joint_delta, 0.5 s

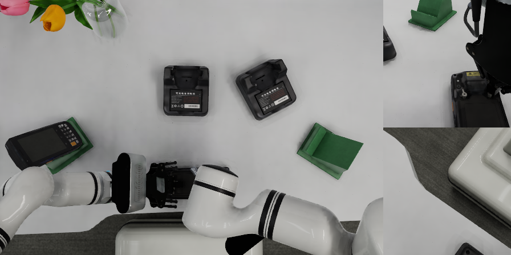R joints 60 119 -147 -59 -122 -74 33, 236 -50 35, -7 -5 -100, -60 80 0, 0. L joints -31 -107 132 47 73 48 -75, 261 24 39, -2 -71 -70, -100 2 1, 0. Camera 296 -4 878, 10 -1 -99, -3 -100 0

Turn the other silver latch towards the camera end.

R551492417495544539217500 L501500504500504496498500
